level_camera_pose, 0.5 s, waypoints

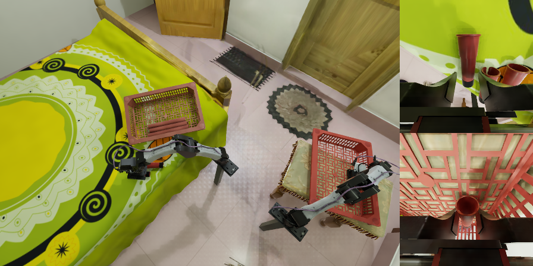R 893 1184 281, -1 100 1, 95 1 -30, 38. L -358 1187 369, -37 93 0, -2 -1 100, 56. Camera 1220, 0 87 49, 100 0 0
R723796320499600501595501470038 L411797342463593500498499600056

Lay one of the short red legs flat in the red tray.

R723796320499600501595501470001 L410800342465594499497500600056
